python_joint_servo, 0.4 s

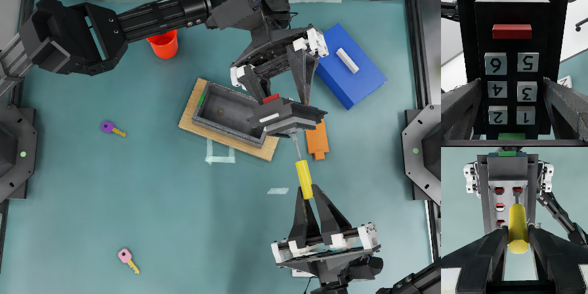R joints 47 27 16 -65 115 -80, -93 -138 182, 98 21 -2, -17 76 -62, 15. L joints 24 57 -47 -89 104 137, 35 -105 206, -98 -18 3, -16 79 -60, 48. Camera -149 -7 769, 21 1 -98, 0 -100 -1
right.servo_j([0.822, 0.463, 0.282, -1.132, 2.000, -1.401])
right.gripper.move(0.015)
left.servo_j([0.426, 0.990, -0.820, -1.556, 1.816, 2.392])
left.gripper.move(0.048)

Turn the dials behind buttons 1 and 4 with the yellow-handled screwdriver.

right.servo_j([0.843, 0.435, 0.334, -1.135, 2.014, -1.364])
right.gripper.move(0.000)
left.servo_j([0.432, 0.986, -0.813, -1.556, 1.815, 2.391])
left.gripper.move(0.004)
